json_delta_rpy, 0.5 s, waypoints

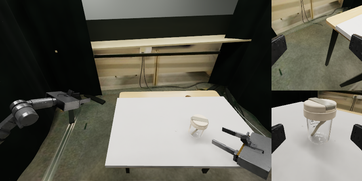R 406 -384 97, 75 60 -26, 63 -78 1, 94. L 684 336 120, 75 -47 -46, -53 -85 -1, 94. Base. Camera 52 0 624, 81 0 -59, -1 -100 -2

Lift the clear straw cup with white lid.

{"right": {"position": {"x": 11.5, "y": 7.9, "z": -7.1}, "rotation": {"roll": 0.1, "pitch": -0.1, "yaw": -0.2}}, "left": {"position": {"x": 0.1, "y": -0.3, "z": 0.4}, "rotation": {"roll": 0.2, "pitch": -0.4, "yaw": -0.3}}, "base": {"forward": 3.2, "left": 1.5, "turn_left": 0.0}}
